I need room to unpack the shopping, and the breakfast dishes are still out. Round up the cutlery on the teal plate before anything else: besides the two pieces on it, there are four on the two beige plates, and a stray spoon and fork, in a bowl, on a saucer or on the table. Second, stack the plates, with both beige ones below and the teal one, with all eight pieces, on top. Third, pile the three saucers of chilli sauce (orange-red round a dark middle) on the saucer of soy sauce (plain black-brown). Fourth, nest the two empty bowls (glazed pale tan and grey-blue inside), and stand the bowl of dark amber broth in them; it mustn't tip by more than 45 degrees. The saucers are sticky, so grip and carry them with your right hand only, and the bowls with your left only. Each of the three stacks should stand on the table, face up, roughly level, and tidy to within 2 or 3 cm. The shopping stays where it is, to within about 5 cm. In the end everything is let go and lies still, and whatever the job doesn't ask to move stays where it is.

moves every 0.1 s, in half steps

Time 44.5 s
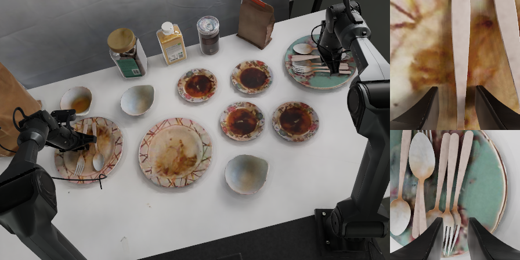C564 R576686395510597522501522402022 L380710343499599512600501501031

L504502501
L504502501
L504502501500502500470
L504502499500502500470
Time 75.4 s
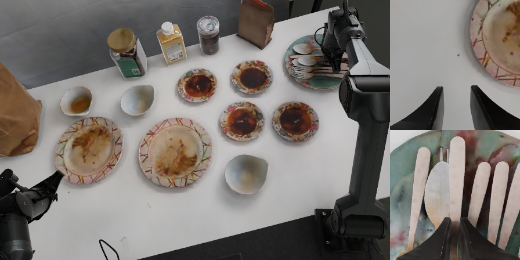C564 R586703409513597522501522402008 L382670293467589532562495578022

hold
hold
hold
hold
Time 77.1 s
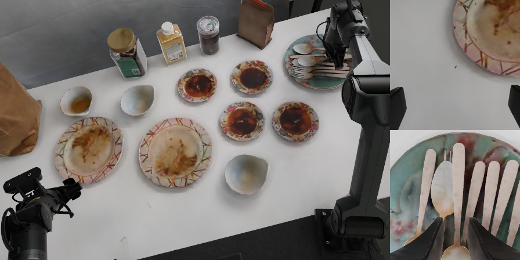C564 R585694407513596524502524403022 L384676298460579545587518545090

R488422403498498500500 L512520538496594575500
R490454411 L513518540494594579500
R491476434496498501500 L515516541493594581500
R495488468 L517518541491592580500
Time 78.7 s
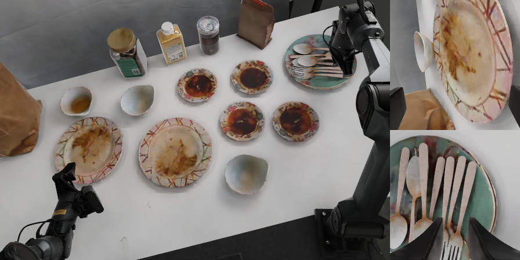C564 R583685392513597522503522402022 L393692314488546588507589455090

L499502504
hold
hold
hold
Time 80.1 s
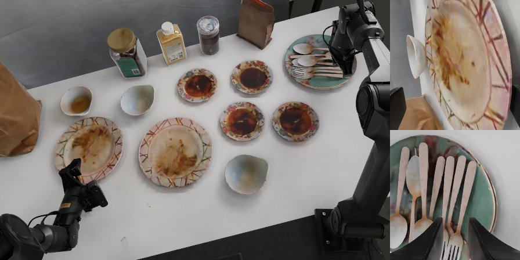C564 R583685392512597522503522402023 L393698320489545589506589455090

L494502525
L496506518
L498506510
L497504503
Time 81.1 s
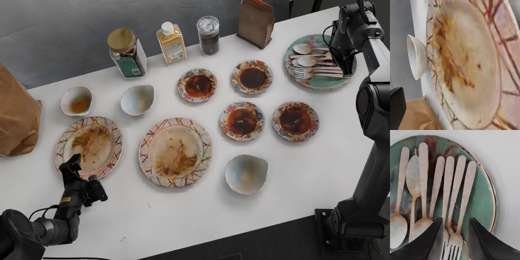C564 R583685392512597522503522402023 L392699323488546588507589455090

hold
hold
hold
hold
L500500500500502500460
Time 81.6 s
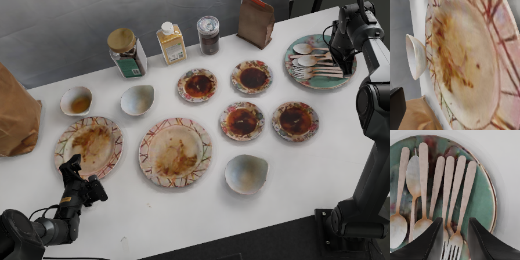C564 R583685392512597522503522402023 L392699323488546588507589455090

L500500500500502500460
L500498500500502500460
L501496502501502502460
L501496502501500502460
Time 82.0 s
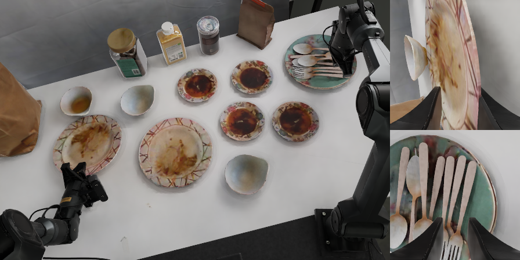C564 R583685392512597522503522402023 L392700323489547588507588454016

L500496502501500502474
L500496502501500502494
L500504498
L501512494
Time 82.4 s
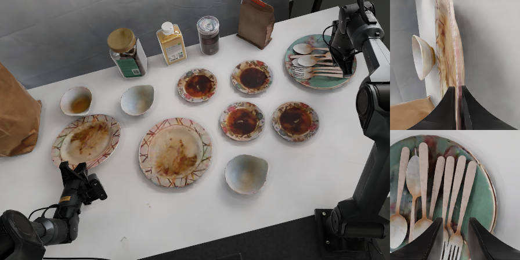C564 R583685392512597522503522402023 L392697324488543589506590457003

L502512492
L500490498502500500498
L500470502510500500498
L502446500524500502499
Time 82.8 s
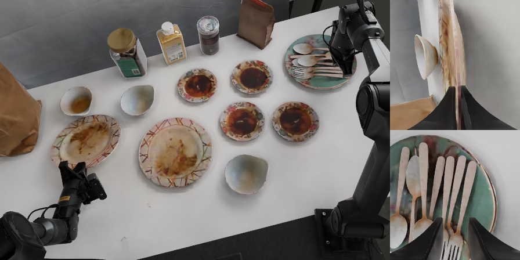C564 R583685392512597522503522402023 L392696324488543590505590458002

L506426499536502503499
L523402506542506504499
L540382514546512507499
L580390519534522504499
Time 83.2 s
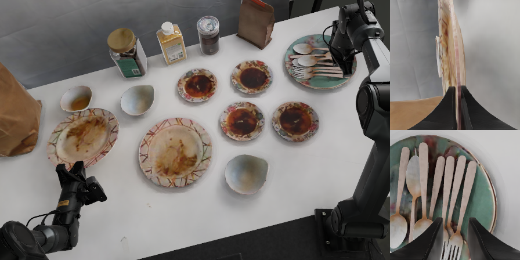C564 R583685392512597522503522402023 L395687323489532594503595469002

L618406524524532502499
L646432518515540497499
L654454508509542496499
L654466493509542496499
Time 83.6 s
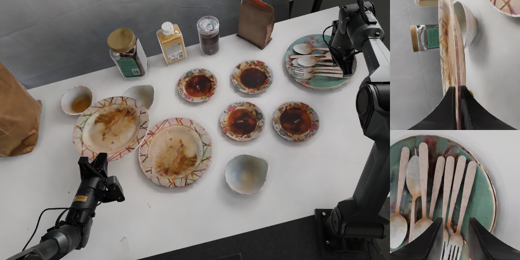C564 R583685392512597522503522402023 L419681324511530595496596471002

L652470485509542496499
L644472475505540497499
L639474469500538500499
L615480468500532500499
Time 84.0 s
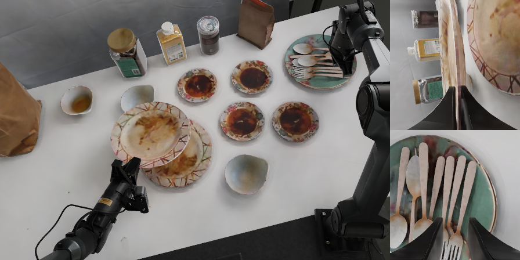C564 R583685392512597522503522402023 L443681318533535588488594468002

L594486469500528500499
L558490483505518497499
L534490494509510496499
L518482504512504495499
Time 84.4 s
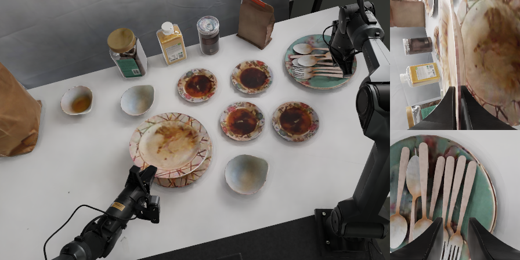C564 R583685392512597522503522402023 L452685313540540582482592464002

L512474509514502493499
L509468513516502492499
L509468513516502492499
L510468511514502493499
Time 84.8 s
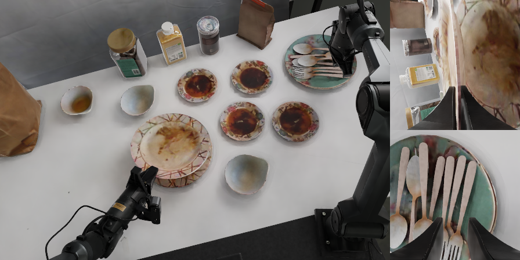C564 R583685392512597522503522402023 L452685313541539583482592465002

L508468510514500493499
L506472510512500495499
L504476509510500494499
L503484507507500497499
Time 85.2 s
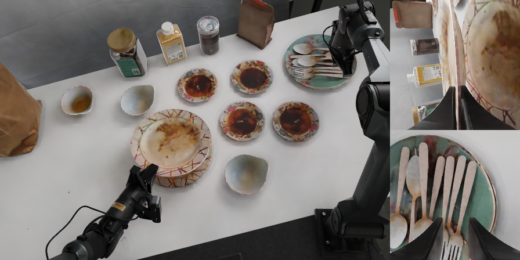C564 R583685392512597522503522402023 L453682314541535584484594469002

L501488504
L501494502
L500496502
hold
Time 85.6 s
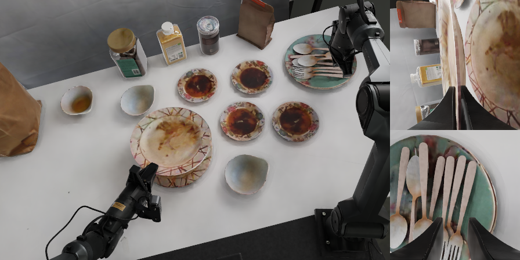C564 R583685392512597522503522402023 L453681314541534584485594470002

hold
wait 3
L498506500
L498512501498500501499
L496528501491500504499
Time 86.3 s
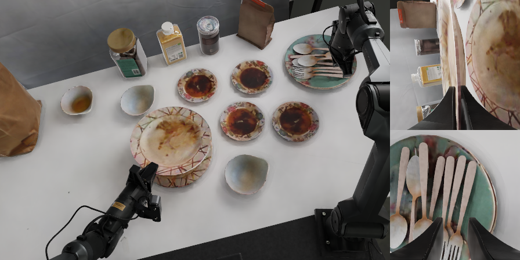C564 R583685392512597522503522402023 L453682314542534584485594470002

L496542499484502506499
L496552499486500505499
L496558499491500504499
L499548498
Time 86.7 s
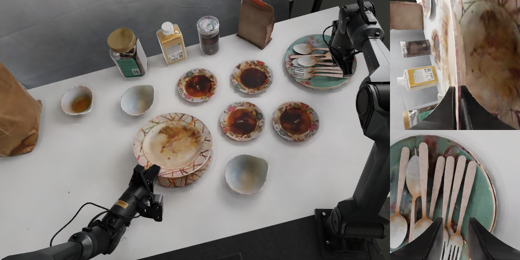C564 R583685392512597522503522402023 L453688315541539582482592465002

L497534497
L497520495
L495514495
L496512493
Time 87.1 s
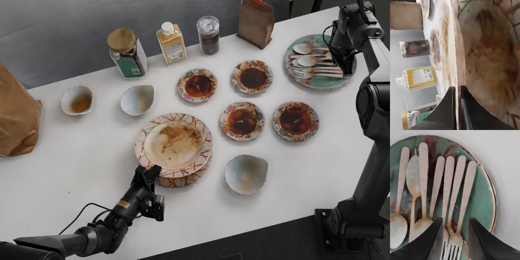C564 R583685392512597522503522402023 L453690315541538583482592466002

L496512491
L496512491
L496514491
L497510493
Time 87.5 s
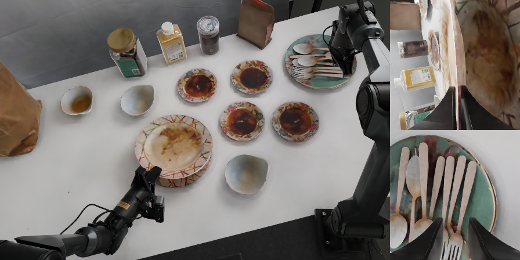C564 R583685392512597522503522402023 L453691315541539582482592465002

L497506497
hold
hold
hold
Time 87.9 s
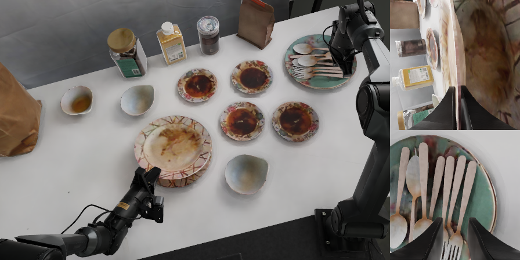C564 R583685392512597522503522402023 L452692315541540582482592464002

hold
hold
R499502494506500499540 L502510500488500505540
R498502489511498498540 L502520500477500511540
R498502481529494499540 L500536500461500515537
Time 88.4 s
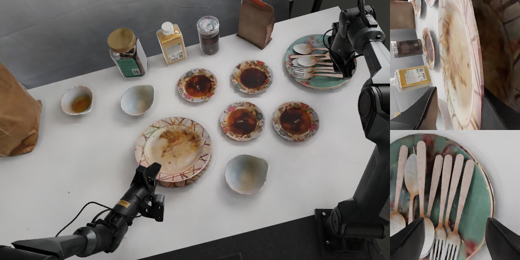C564 R583685391512596525504525403063 L452693315539545580480589460039

R498502475546492499537 L500546498452498519517
R497500470568490500524 L499548494450496521505
R498498473583490503508 L498546489449496523500
R500496473590492511500 L491526477461494517500
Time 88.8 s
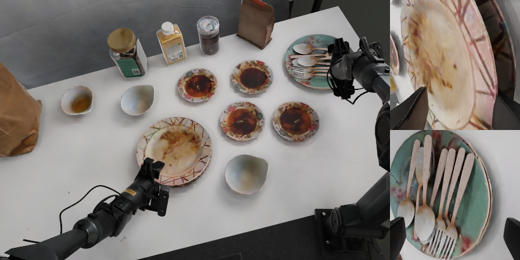C564 R581687383508582557508557418093 L452699315532567567472574439050

R498496475590492517500 L484506465471490511500
R495502486577492520500 L485500461482492508500
R495508497565494522500 L486500464488496505500
R496508509545496519500 L483502459493496503500
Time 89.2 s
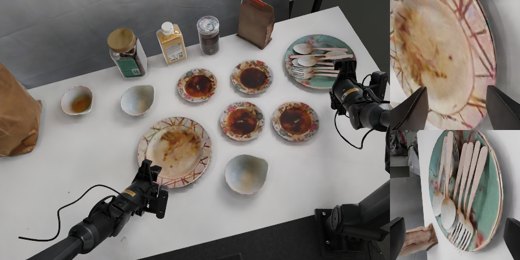C564 R581687380499552585503585448093 L450698312527572564472569433050

R497516512529498515500 L479502450493496503500
R500514508514498510500 L468478445500492502500
R501512502507500506500 L461448448508488502500
R502510500 L425424468525472500500
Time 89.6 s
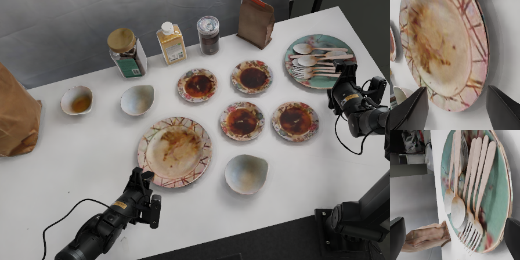C564 R581688381496543590499590457093 L447692306527568568475573437050

R500512498 L392414487538456495500
R500512498 L377424498540450497500
R502512499 L384434505535452500500
R502510499 L413456502522464501500
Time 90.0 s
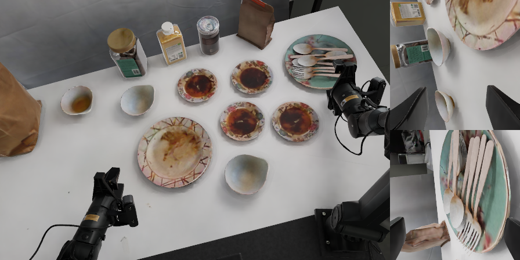C564 R581689381496543590498590457093 L427676308506547588493588454050

R502506499 L439472498514474503500
L469492493503486503500
L485504492498494501500
L496508493
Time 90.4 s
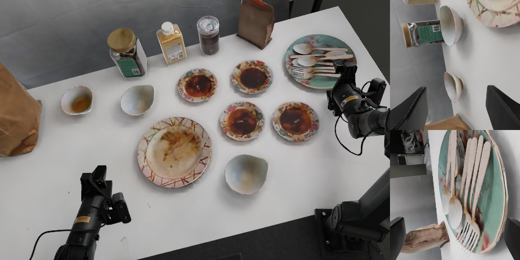C564 R581689381496543590498590457093 L422673308499542591495591458050

L496510493
L496510493
L496512493
L497512493
L497510493
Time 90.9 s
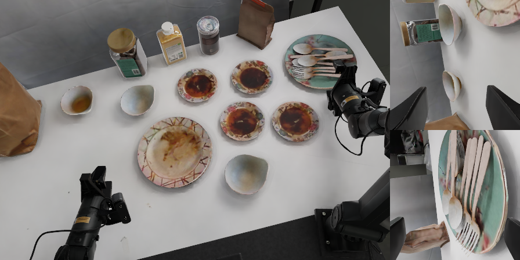C564 R581689381496543590498590457093 L422673308498543590496590457050

L499506496
L500504498
hold
hold
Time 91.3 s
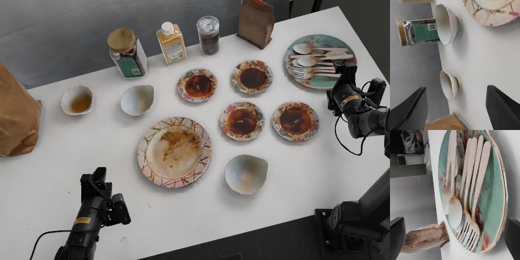C564 R581689381496543590498590457093 L422674307498544590496590456050

hold
R500508502
R501516502
R505524514
R509530521
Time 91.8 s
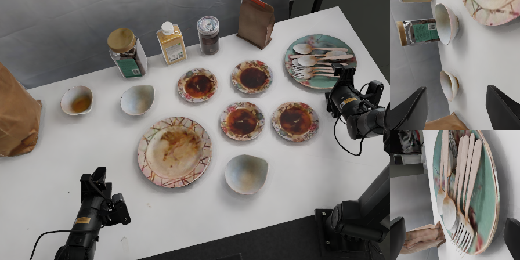C564 R581692381495544590497590456093 L422674307498544590496590456050

R509520533
R508504545
R505494547505500495500
R502492542
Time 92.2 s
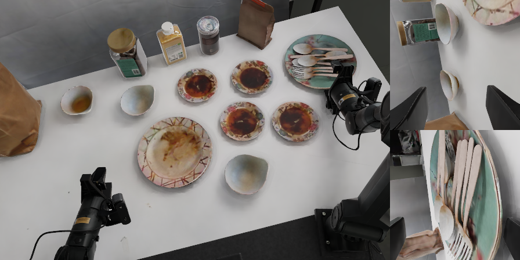C564 R582696386496543590497590456093 L421674307498544590496590456050

R500496533
R500496527
R500496518
R499494514
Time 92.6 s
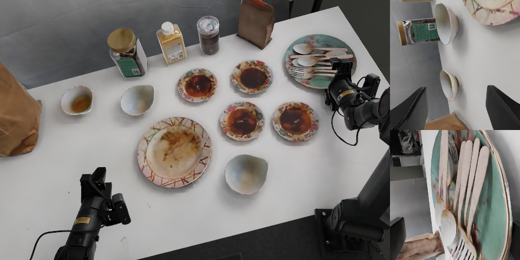C564 R582696389496544590498590456093 L421674307498544590496590456050

R498494510
R498494510
R498492510
R500492510
R500492508
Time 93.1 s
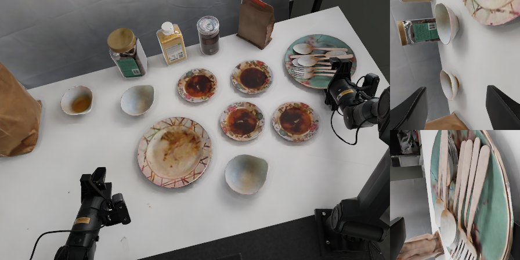C564 R582696389496544590498590456093 L421674307498544590496590456050

R501492506
R499494506
R499494504
R499494504
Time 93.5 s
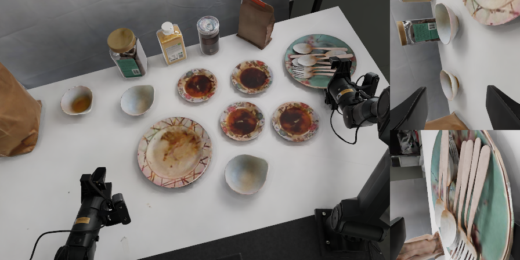C564 R582696390496544590498590456093 L421674307498544590496590456050

R500496502
R500496502
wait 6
R500498500500500500460
R500498500500500500460
R500498500500500500460
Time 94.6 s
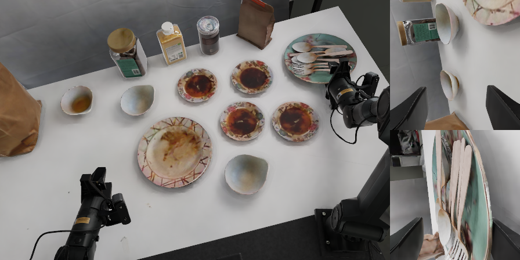C564 R582696390496544590499590456053 L421674307498544590496590456050

R500498500500500500460
R500498500500500500460
R500498500500500500470
R500498500500500500488
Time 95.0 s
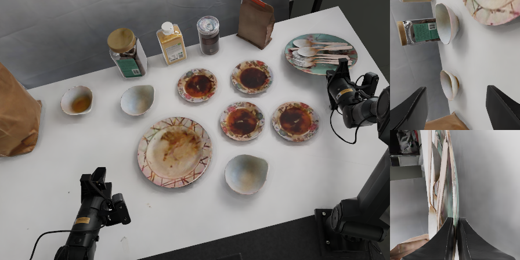C564 R582696390496545589499589455003 L421674307498544590496590456050

hold
R501494502
R501494502
R501476504510500502498
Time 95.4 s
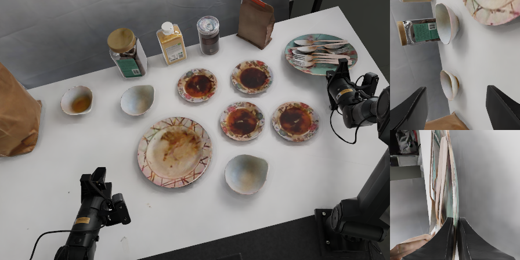C564 R582697390496545589499589455003 L421674307498544590496590456050

R501456506518500502498
R499438498528500503498
R495422486537500501498
R482410463537498501498
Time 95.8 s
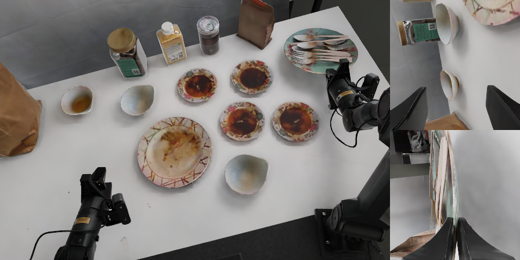C564 R580693389495539592498592461003 L421674307498544590496590456050

R472406444531498499498
R450412433521496499498
R429422428515492499498
R406438437511488498498
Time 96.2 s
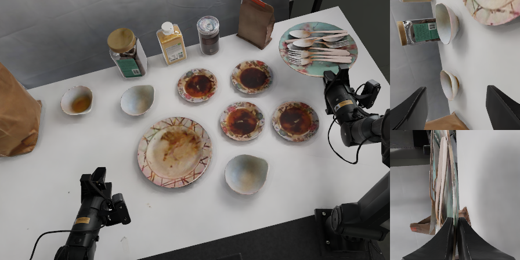C564 R573681379493529595498596471003 L421674307498544590496590456050

R394452444506486499498
R389464455504486499498
R386470462502486499498
R386476469502488499498
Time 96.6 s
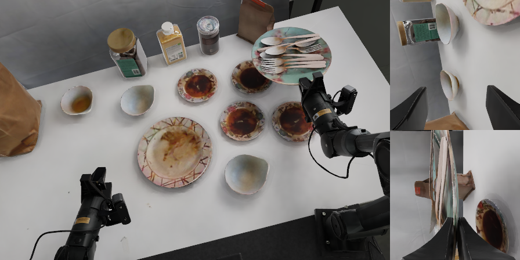C564 R551675370482528594502596472003 L421674307498544590496590456050

R386478471502488499498
R385482473504488501498
R385480475504488501498
R384476477506488501498
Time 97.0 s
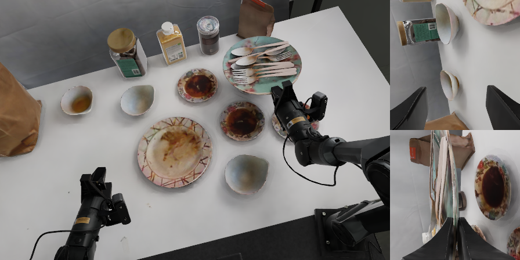C564 R534675365476530592505595470003 L421674307498544590496590456050

R381478474506488501498
R382486470504488499498
R383492464502490499498
R386492461502490499498
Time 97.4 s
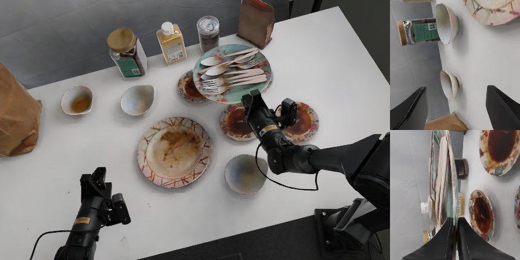C564 R511674358467531589508595470003 L421674307498544590496590456050

R389492457504490499498
R390490451504490499498
R392490445504490499498
R395490438506490499498
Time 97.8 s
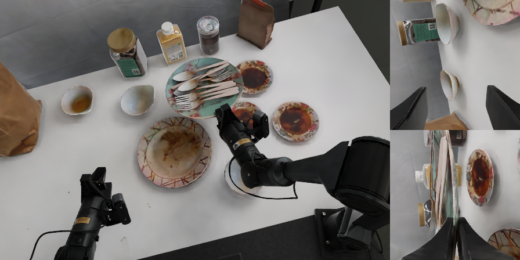C564 R492675348461532586511595470003 L421674307498544590496590456050

R401492433506490499498
R407494426506490499498
R409494423504492499498
R416498414504492499498
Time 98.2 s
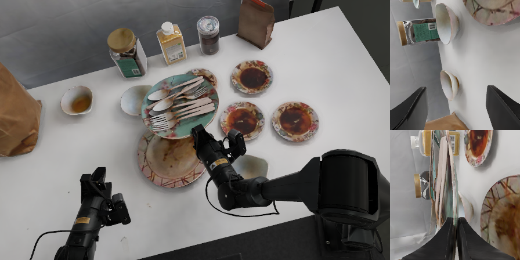C564 R476675335455532583513595470003 L421674307498544590496590456050

R423500410502492499498
R445506411499492496498
R463512415497492493498
R491520434497496493498
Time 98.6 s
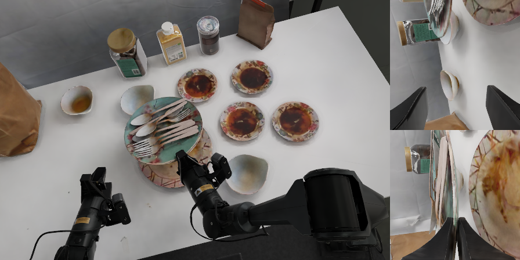C564 R466678319451536580516593468003 L421674307498544590496590456050

R512528451499498496498
R520524476
R523520491
R516512500
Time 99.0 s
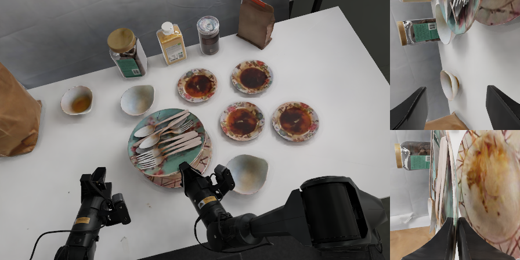C564 R468682314451538579517592466003 L421674307498544590496590456050

R507502504
R503498503
R501496504505498497498
R501496504505498497498
R501496502507498497498
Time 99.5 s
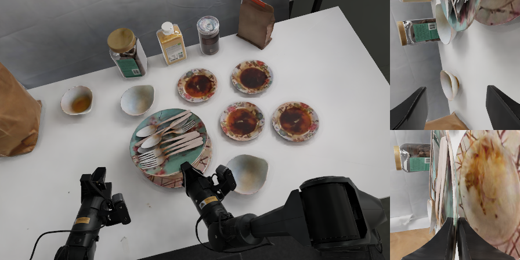C564 R469683314452538579517592465003 L421674307498544590496590456050

hold
hold
hold
hold
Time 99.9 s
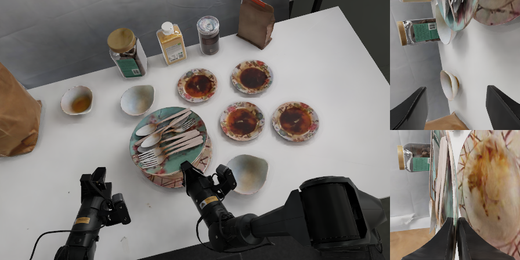C564 R469682314452537580517593468003 L421674307498544590496590456050

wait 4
R502506500498500500498
R506512499
R506528499493500496498
R507542497489500495498
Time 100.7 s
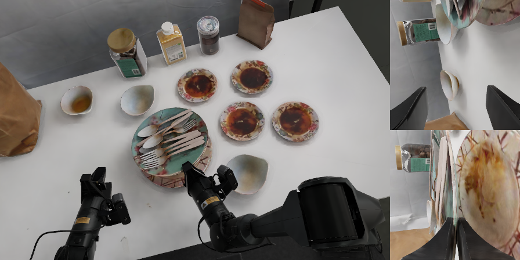C564 R470684314452538579519593468003 L421674307498544590496590456050

R503552497488500497498
R502560499490500500498
R502548500494500501498
R502536500
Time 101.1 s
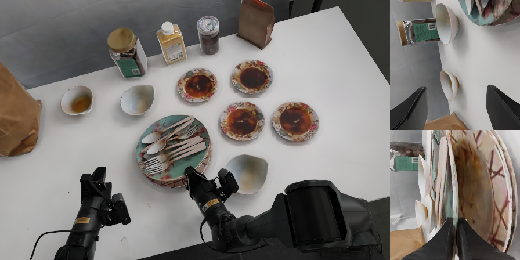C564 R471692314452541578522591465003 L421674307498544590496590456050

R501518502
R501508502
R501504504
R503504505
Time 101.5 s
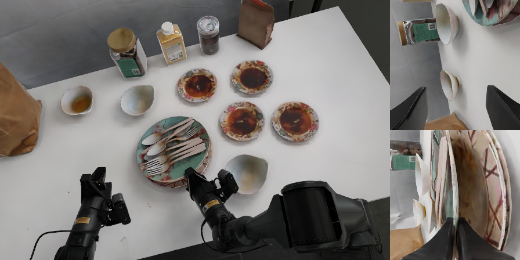C564 R470693313452541577522591465003 L422674307498544590496590456050

R503504505
R503504505
R503502503
R501502502
